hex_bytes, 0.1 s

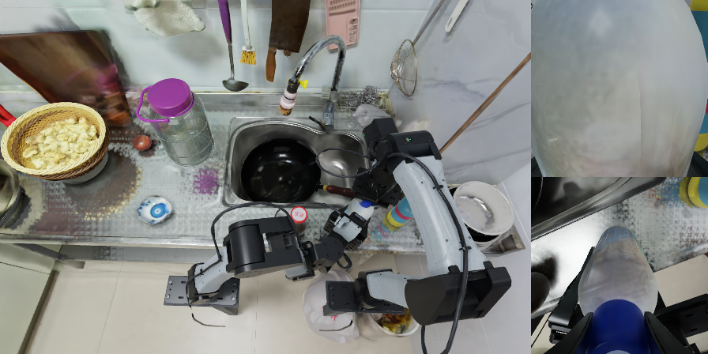R 251 645 298, 4 100 5, 92 -2 -39, 31. L 252 741 297, 66 3 75, 76 -1 -66, 62. Camera 845, -1 87 49, 100 1 0

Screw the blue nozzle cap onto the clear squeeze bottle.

8008008007FD7FF82C8A880080080080B80180213A
